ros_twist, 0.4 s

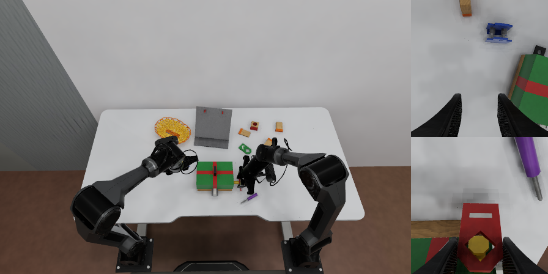R 245 -99 67, -6 33 -94, -100 -2 6, 33. L 262 154 167, 28 6 -96, 29 -96 3, 32. Camera -156 42 1027, 54 0 -84, 1 -100 0

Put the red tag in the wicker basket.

right_twist: {linear: {x: 0.001, y: -0.013, z: -0.001}, angular: {x: 0.03, y: -0.01, z: 0.00}}
right_gripper: {position: 0.021}
left_twist: {linear: {x: 0.000, y: 0.000, z: 0.000}, angular: {x: 0.00, y: 0.00, z: 0.00}}
left_gripper: {position: 0.033}
